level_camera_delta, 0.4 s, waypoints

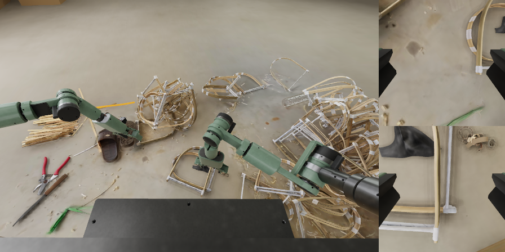R 105 779 412, 11 97 21, 94 -3 -33, 74. L -258 671 514, 41 89 19, 87 -32 -38, 74. Base. Camera 899, 0 75 66, 100 0 0

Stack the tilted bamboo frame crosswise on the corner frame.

R579457522492502488501 L500500500500500500501 B500500500
